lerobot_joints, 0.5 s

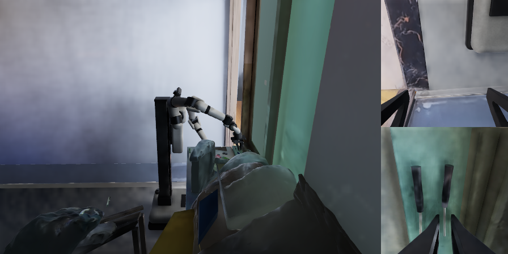R joints -103 51 -114 -67 28 -7 -54, 507 -376 32, 18 0 -98, 98 4 18, 13. L joints -17 38 -65 -82 -24 35 -38, 348 175 -421, -1 -1 -100, -100 1 1, 89. Torso joints 534. Base. Camera 157 -2054 815, -1 94 -34, 100 1 0
{"right_j1.pos": -103.5, "right_j2.pos": 51.2, "right_j3.pos": -113.7, "right_j4.pos": -67.1, "right_j5.pos": 27.9, "right_j6.pos": -6.6, "right_j7.pos": -53.7, "right_grip.pos": 14, "left_j1.pos": -17.0, "left_j2.pos": 37.6, "left_j3.pos": -65.5, "left_j4.pos": -82.1, "left_j5.pos": -24.3, "left_j6.pos": 35.0, "left_j7.pos": -38.0, "left_grip.pos": 99, "t1.pos": 534.2, "forward.pos": 0.0, "left.pos": 0.0, "turn_left.pos": 0.0}

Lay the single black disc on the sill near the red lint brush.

{"right_j1.pos": -107.1, "right_j2.pos": 52.8, "right_j3.pos": -114.4, "right_j4.pos": -68.9, "right_j5.pos": 28.8, "right_j6.pos": -5.9, "right_j7.pos": -57.3, "right_grip.pos": 15, "left_j1.pos": -17.0, "left_j2.pos": 37.6, "left_j3.pos": -65.5, "left_j4.pos": -82.1, "left_j5.pos": -24.3, "left_j6.pos": 35.0, "left_j7.pos": -38.0, "left_grip.pos": 99, "t1.pos": 534.2, "forward.pos": 0.0, "left.pos": 0.0, "turn_left.pos": 0.0}
